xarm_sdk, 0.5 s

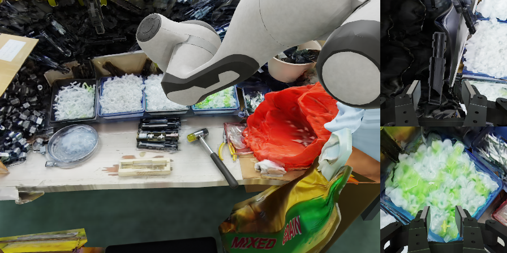R 621 -95 104, 36 -39 -85, -76 -65 -3, 31. L 768 191 262, 17 1 -99, -98 -12 -16, 50. Camera -124 -13 727, 69 -4 -72, -8 -100 -2
right.set_servo_cartesian([620.6, -95.2, 104.4, -178.0, -31.8, -50.7])
right.set_gripper_position(314)
left.set_servo_cartesian([767.9, 191.4, 262.4, -170.5, -0.9, -83.0])
left.set_gripper_position(499)

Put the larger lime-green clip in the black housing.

right.set_servo_cartesian([617.3, -94.9, 100.0, -180.0, -30.3, -49.4])
right.set_gripper_position(315)
left.set_servo_cartesian([767.9, 191.3, 262.4, -170.5, -0.9, -83.0])
left.set_gripper_position(498)
